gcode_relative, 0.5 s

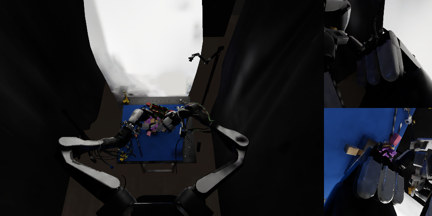R 363 -5 170, -18 98 5, -41 -12 90, 17, tips 47 96 65, 49 52 70, 27 75 4, 40 74 -11, 54 71 -26. L 405 13 194, -13 -99 7, 91 -9 39, 21, tips 30 -98 70, 28 -53 73, 13 -73 13, 26 -76 -3, 41 -77 -15. Camera -139 -24 1206, 53 0 -85, 0 -100 0

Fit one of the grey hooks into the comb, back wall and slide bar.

T1 G91 G1 X-1.0 Y-7.0 Z-0.1 A0.2 B0.0 C0.5 S26.2
T1 M100 (thumb) 0.0 1.0 0.2
T1 M100 (index) 0.1 -0.9 0.3
T2 G91 G1 X0.0 Y0.0 Z0.0 A0.0 B0.0 C0.0 S0.0
